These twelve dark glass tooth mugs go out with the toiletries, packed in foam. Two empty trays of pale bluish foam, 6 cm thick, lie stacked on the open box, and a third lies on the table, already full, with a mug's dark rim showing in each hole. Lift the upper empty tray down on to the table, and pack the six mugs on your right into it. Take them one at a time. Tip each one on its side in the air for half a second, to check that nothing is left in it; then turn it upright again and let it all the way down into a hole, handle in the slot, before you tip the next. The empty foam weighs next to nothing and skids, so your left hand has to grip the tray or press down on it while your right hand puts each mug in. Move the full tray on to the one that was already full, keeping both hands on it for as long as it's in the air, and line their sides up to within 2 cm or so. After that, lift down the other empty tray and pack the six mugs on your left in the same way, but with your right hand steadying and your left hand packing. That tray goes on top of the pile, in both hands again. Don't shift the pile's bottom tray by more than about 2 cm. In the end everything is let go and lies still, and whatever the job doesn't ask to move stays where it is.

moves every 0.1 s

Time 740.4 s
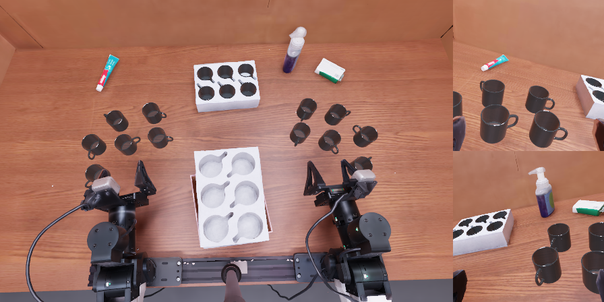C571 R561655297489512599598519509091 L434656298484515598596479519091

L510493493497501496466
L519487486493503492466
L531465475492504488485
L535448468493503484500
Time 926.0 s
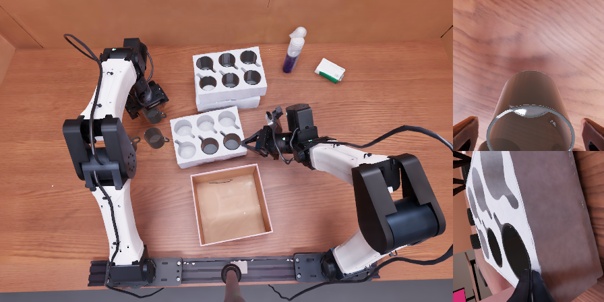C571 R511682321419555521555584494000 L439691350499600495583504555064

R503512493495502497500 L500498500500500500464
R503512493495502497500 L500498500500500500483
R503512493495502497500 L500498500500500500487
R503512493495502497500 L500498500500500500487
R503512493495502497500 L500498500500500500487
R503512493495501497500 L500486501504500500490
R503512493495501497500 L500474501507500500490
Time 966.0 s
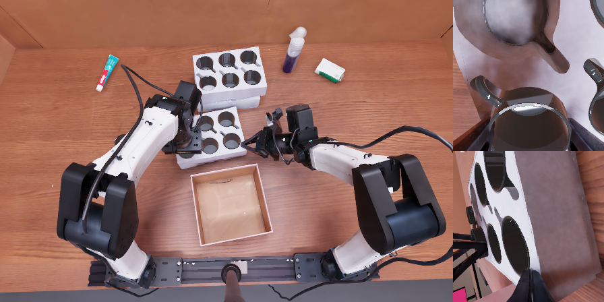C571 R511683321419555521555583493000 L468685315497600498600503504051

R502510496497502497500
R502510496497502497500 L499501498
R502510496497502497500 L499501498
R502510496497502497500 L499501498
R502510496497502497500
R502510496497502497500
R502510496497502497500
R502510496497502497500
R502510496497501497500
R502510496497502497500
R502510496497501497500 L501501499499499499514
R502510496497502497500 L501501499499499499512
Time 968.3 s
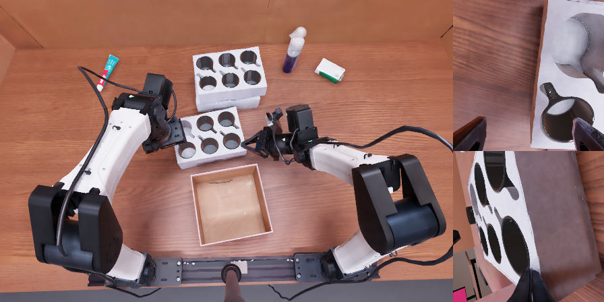C571 R511683321419555521555583493000 L455678318500600506593497536062

R502510496497502497500 L444495505503454497500
R502510496497502497500 L444493507504454496500
R502510496497502497500 L443492509505454497500
R502510496497502497500 L443491511506454497512
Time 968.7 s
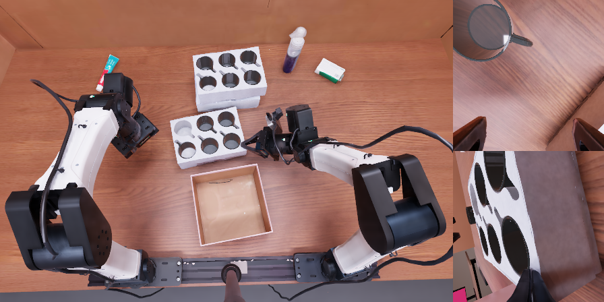C571 R511683321419555521555583493000 L437678319501600506566495575065

R502510496497502497500 L443490515506453497512
R502510496497502497500 L457499515503464498506
R502510496497502497500 L472510511499475498500
R502510496497502497500 L487510506499487499500
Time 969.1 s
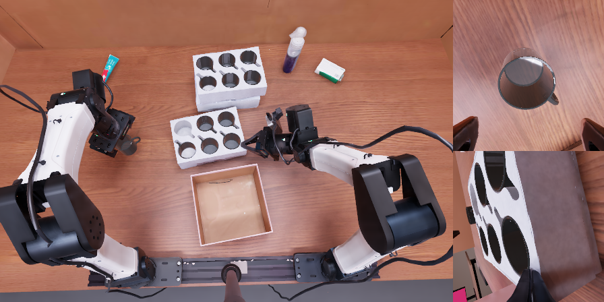C571 R511683321419555521555583493000 L424679323501600506536494593073

R502510496497502497500 L494503506501493500500
R502510496497502497500 L494496506503495501500
R502510496497502497500 L495496506503497501500
R502510496497502497500 L495496506503497501500
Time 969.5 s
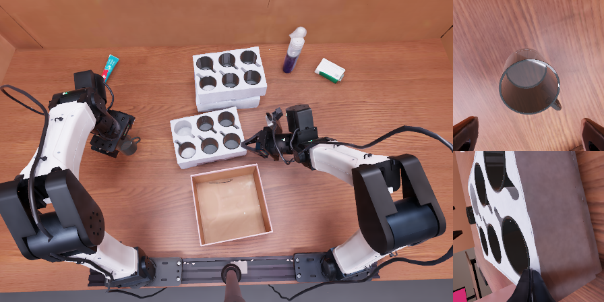C571 R511683321419555521555583493000 L424680323501600505533495594073

R502510496497502497500 L495496506503498501500
R502510496497501497500 L496496505
R502510496497502497500 L497496504
R502510496497502497500 L498497503
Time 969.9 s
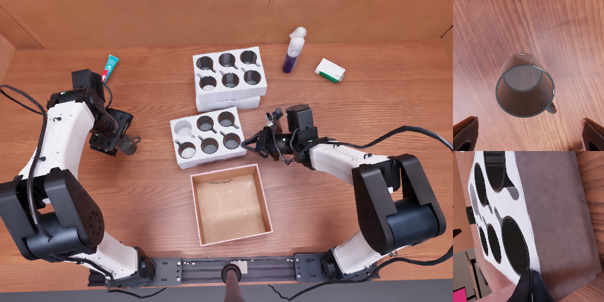C571 R511683321419555521555583493000 L423679324501600507531493595073

R502510496497502497500 L498498501
R502510496497502497500 L499498501
R502510496497502497500
R502510496497502497500
R502510496497502497500
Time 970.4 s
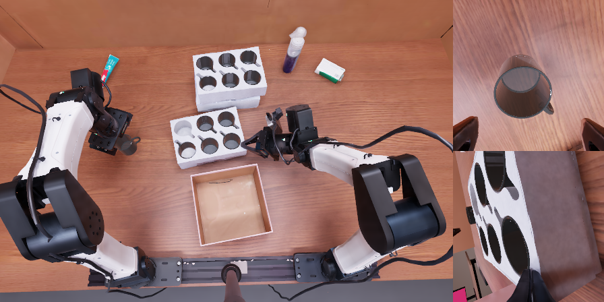C571 R511683321419555521555583493000 L423679324501600508531492595073

R502510496497502497500
R502510496497502497500 L496513500496499499500
R502510496497502497500 L492526501492498498500
R502510496497502497500 L493535500489498498500
R502510496497502497500 L497538497488499497500
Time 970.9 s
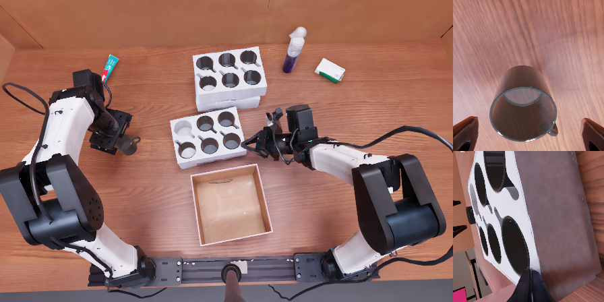C571 R511683321419555521555583493000 L421686325502600501529498596073

R502510496497501497500 L500523497492500498500
R502510496497502497500 L500511498496500500500
R502510496497502497500 L500504498
R502510496497501497500 L500503497
R502510496497502497500 L500503497
R502510496497502497500 L500503497
R502510496497502497500 L500503497
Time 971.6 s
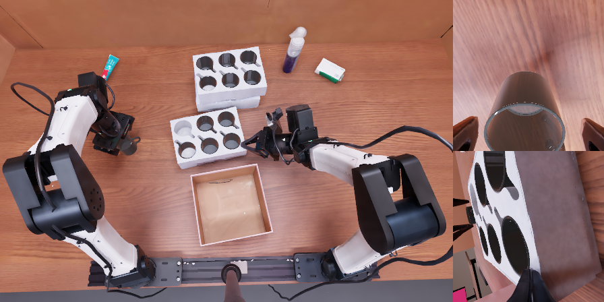C571 R511683321419555521555583493000 L421689325503600498529501596073

R502510496497502497500 L500503498
R502510496497502497500 L500503498499500500464
R502510496497502497500 L501503498499500500464
R502510496497502497500 L501502498499500499483
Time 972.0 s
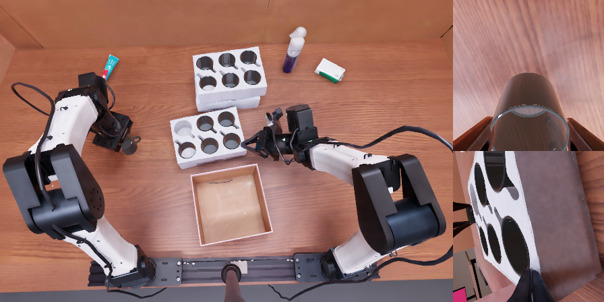C571 R511683321419555521555583493000 L421689325502600497529502596051

R502510496497502497500 L501502498499500499487
R502510496497502497500 L501502499499500499487
R502510496497502497500 L501502500500500499487
R502510496497502497500 L501489500503501500490
R502510496497502497500 L501477500506501501490
R502510496497502497500 L505459506518505504490
R502510496497502497500 L510441511530509508490
R502510496497501497500 L515436515538514510490
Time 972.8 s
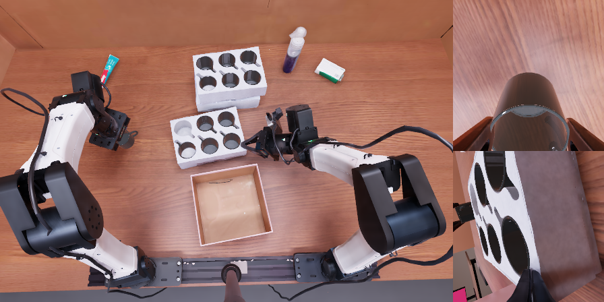C571 R511683321419555521555583493000 L421680329497598517532484594051

R502510496497502497500 L522444515538517512490
R502510496497502497500 L525460512535519512490
R502510496497502497500 L526469509532519513490
R502510496497502497500 L525469509533518514490
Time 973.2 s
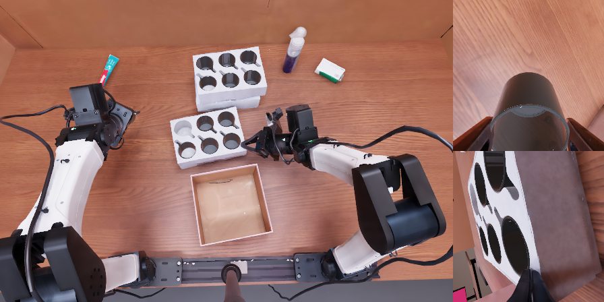C571 R511683321419555521555583493000 L427666337492580560550451572051

R502510496497502497500 L526466510534517515490
R502510496497502497500 L525466509535516515490
R502510496497502497500 L525468509534514516490
R502510496497502497500 L525470508534513516490
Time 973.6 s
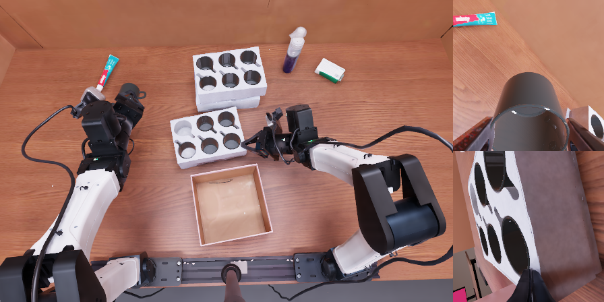C571 R511683321419555521555583493000 L434653345493543590566434536051

R502510496497502497500 L526471508534512516490
R502510496497502497500 L522480506527509514490
R502510496497502497500 L520495504518507512490
R502510496497502497500 L515502500508505509490
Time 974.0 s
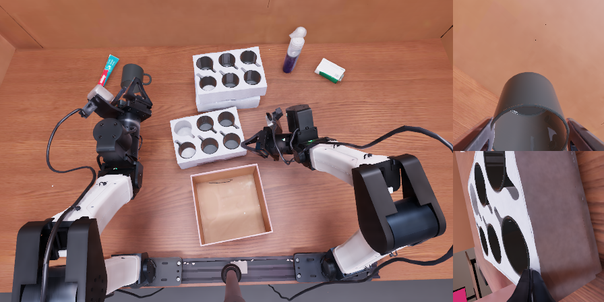C571 R511683321419555521555583493000 L439644350497509600575435508051

R502510496497502497500 L510502497503503506490
R502510496497502497500 L507499495501503504490
R502510496497501497500 L506497495502502504490
R502510496497502497500 L506497495501502503490
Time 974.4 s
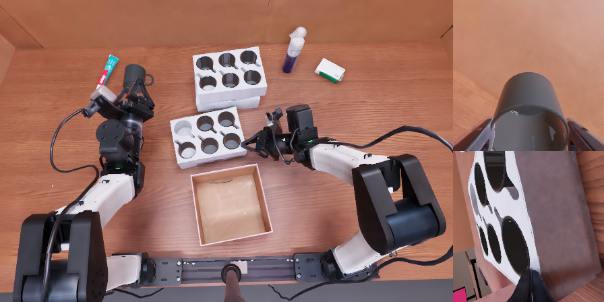C571 R511683321419555521555583493000 L440645350497508600577437507051

R502510496497502497500 L506498495501502503490
R502510496497502497500 L505497496501502502490
R502510496497502497500 L504495497
R502510496497501497500 L503493498
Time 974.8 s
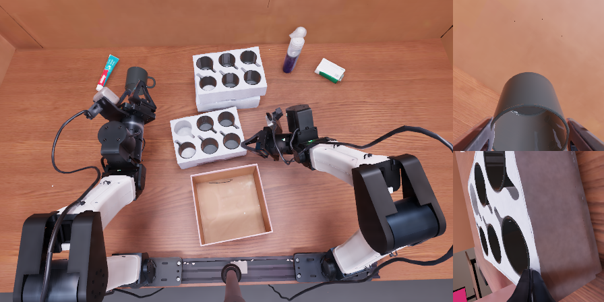C571 R511683321419555521555583493000 L441646349498509600578438507051

R502510496497502497500 L502492498
R502510496497502497500 L501493499
R502510496497502497500 L500496499
R502510496497502497500
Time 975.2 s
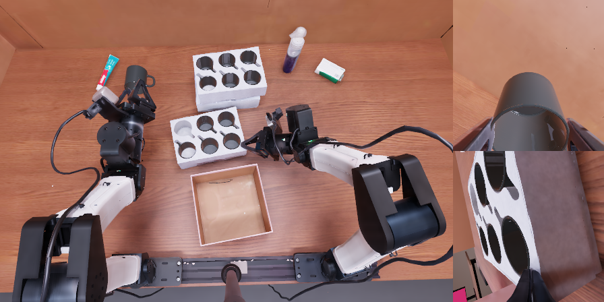C571 R511683321419555521555583493000 L441644349498508600579438506051

R502510496497502497500
R502510496497502497500
R502510496497502497500 L506504497493502502490
R502510496497502497500 L511508495486503504490
R502510496497502497500 L519509491477507508490
R502510496497502497500 L524504492473509511490
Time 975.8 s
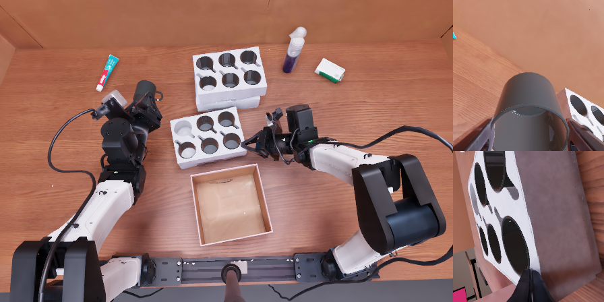C571 R511683321419555521555583493000 L445656343502536593582446520051

R502510496497502497500 L526495494473512514490
R502510496497502497500 L527490497474514514490
R502510496497502497500 L526493497474515514490
R502510496497502497500 L527498497473516514490
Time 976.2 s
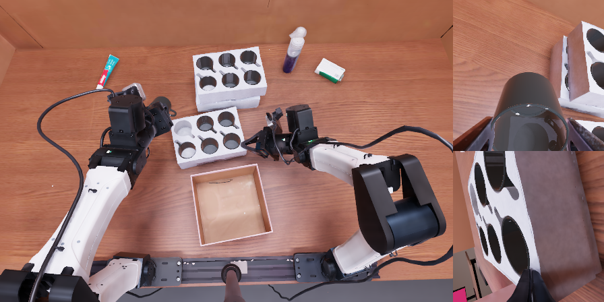C571 R511683321419555521555583493000 L453659336507567574590464524051

R502510496497502497500 L527506498471518514490
R502510496497502497500 L526513498470519514490
R502510496497502497500 L522519501473517512490
R502510496497502497500 L519524503475515510490
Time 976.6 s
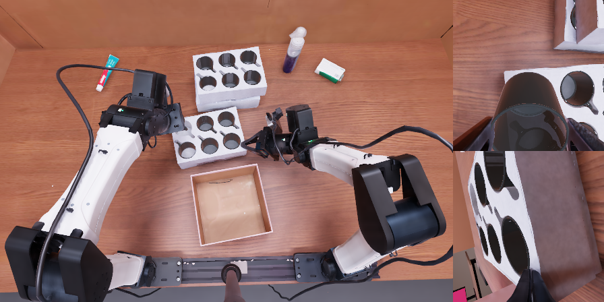C571 R511683321419555521555583493000 L462665330506592538598488513051

R502510496497502497500 L511525504482510507490
R502510496497501497500 L506523506489505505490
R502510496497502497500 L502513506495502502490
R502510496497502497500 L501505506498501501490
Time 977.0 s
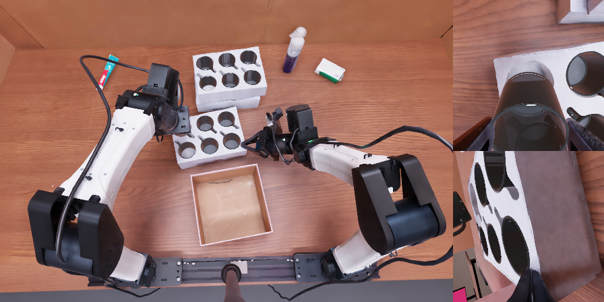C571 R511683321419555521555583493000 L464671329504597526599494508051

R502510496497502497500 L500502506
R502510496497501497500 L500501506
R502510496497502497500 L500501506
R502510496497502497500 L500501506
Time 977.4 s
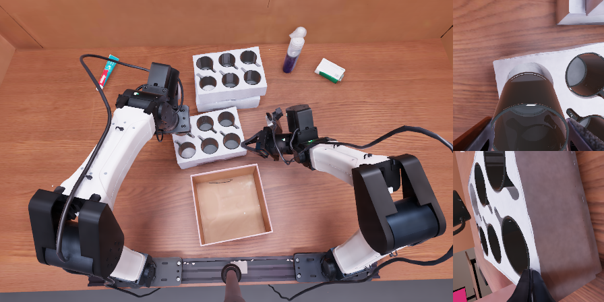C571 R511683321419555521555583493000 L464671330504596526600494507051

R502510496497502497500 L500502505
R502510496497502497500 L499503502
R502510496497502497500 L499502501
R502510496497502497500
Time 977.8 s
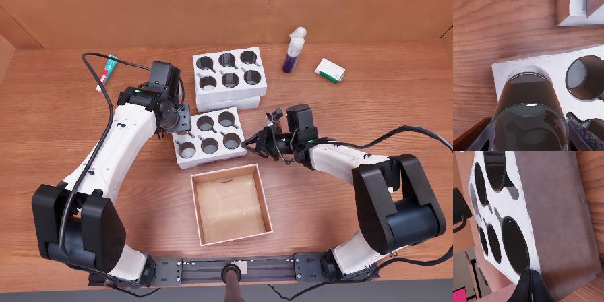C571 R511683321419555521555583493000 L464672331504597525600494507051

R502510496497502497500
R502510496497502497500
R502510496497502497500
R502510496497502497500
R502510496497502497500 L501502501499501501490
R502510496497502497500 L501504503499502501490
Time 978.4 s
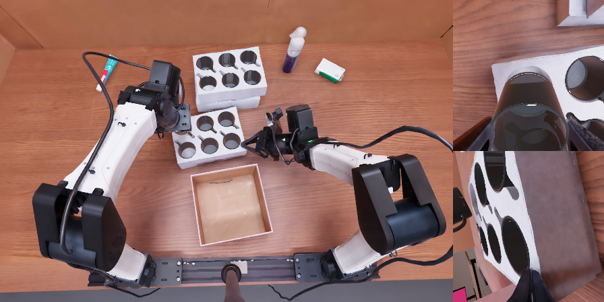C571 R511683320419555521555583493000 L464672331504597524600494507051

R502510496497501497500 L501506502498502501490
R502510496497502497500 L501507501
R502510496497502497500 L500507499498501501490
R502510496497502497500 L499507498
